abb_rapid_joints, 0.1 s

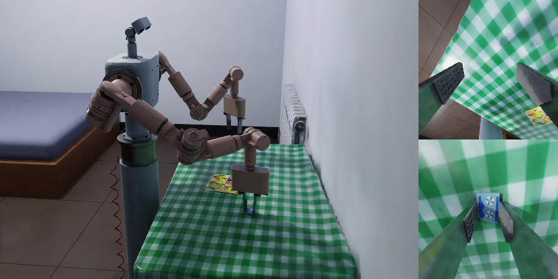R joints -30 74 36 -59 53 92 -44, 526 -260 19, 3 4 -100, 97 -24 2, 31. L joints -128 -106 85 -104 26 139 -29, 426 427 126, 2 2 -100, 68 -73 0, 82. Camera 518 -1776 869, -10 93 -34, 99 10 0
T_ROB_R: MoveAbsJ [-30.3,74.2,36.1,-58.5,52.5,92.0,-44.3], vmax, fine, tool0;
T_ROB_R: g_MoveTo 30.9;
T_ROB_L: MoveAbsJ [-128.2,-106.0,85.3,-104.3,26.1,138.6,-29.0], vmax, fine, tool0;
T_ROB_L: g_MoveTo 81.7;

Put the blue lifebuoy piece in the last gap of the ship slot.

T_ROB_R: g_MoveTo 26.5;
T_ROB_L: g_MoveTo 81.6;
